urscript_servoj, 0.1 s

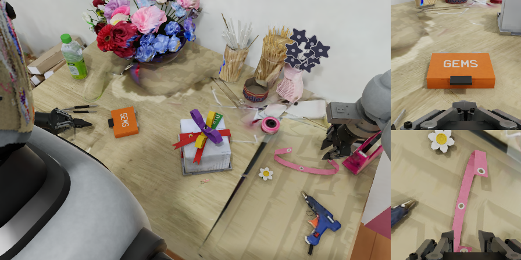R joints 22 38 -72 81 4 2 -67, 552 -299 130, 13 15 -98, 88 45 18, 29. L joints 127 -32 -53 -90 -45 -18 43, 324 400 41, 65 -60 -47, -68 -74 0, 0. Camera -14 -225 848, 50 31 -81, 52 -85 0
servoj([0.3897, 0.6624, -1.2530, 1.4124, 0.0723, 0.0293, -1.1699]) # right
rq_move(182) # right
servoj([2.2125, -0.5591, -0.9296, -1.5787, -0.7772, -0.3209, 0.7485]) # left
rq_move(255) # left

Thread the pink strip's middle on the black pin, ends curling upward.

servoj([0.3781, 0.6956, -1.2471, 1.3436, 0.1159, 0.0268, -1.1982]) # right
rq_move(180) # right
